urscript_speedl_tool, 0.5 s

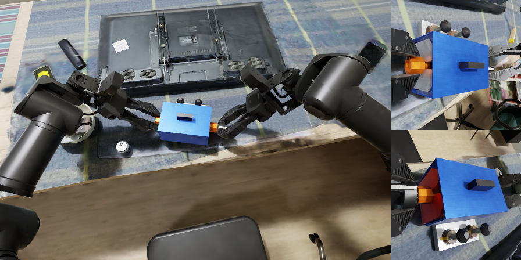R 89 634 271, -64 75 -18, 11 33 94, 44. L -129 628 298, 73 68 -6, -11 3 -99, 29. Camera 691, 0 92 39, 100 0 0

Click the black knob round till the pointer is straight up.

speedl(in_tool([0.000, -0.002, 0.000, 0.31, -0.01, 0.23]), a=5) # right
rq_move(255) # right
speedl(in_tool([0.000, 0.000, 0.000, 0.00, 0.00, 0.00]), a=5) # left
rq_move(255) # left
